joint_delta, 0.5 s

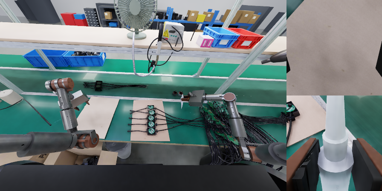R joints -88 58 115 -98 78 82 -56, 655 -363 144, 44 68 -58, 84 -54 1, 23. L joints -113 -107 75 -120 23 121 -24, 571 447 125, 26 0 -97, 59 -79 16, 72. Torso joints 547. Base. Head 0 49. Camera 150 0 720, 67 -3 -74, 0 -100 4

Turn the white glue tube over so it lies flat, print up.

R461600545684745499170497
